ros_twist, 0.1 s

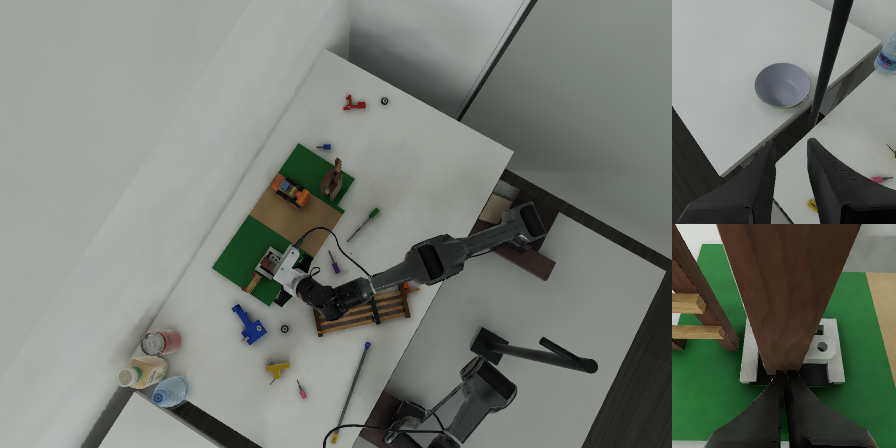R 473 107 22, 70 -5 -71, -6 -100 1, 0. L 124 449 259, 51 57 -64, 74 -67 -1, 21. Camera 291 131 1440, 8 -14 -99, -86 -50 0

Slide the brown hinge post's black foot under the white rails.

right_twist: {linear: {x: -0.001, y: -0.002, z: -0.004}, angular: {x: 0.00, y: 0.00, z: 0.00}}
right_gripper: {position: 0.000}
left_twist: {linear: {x: 0.000, y: 0.000, z: 0.000}, angular: {x: 0.00, y: 0.00, z: 0.00}}
left_gripper: {position: 0.022}
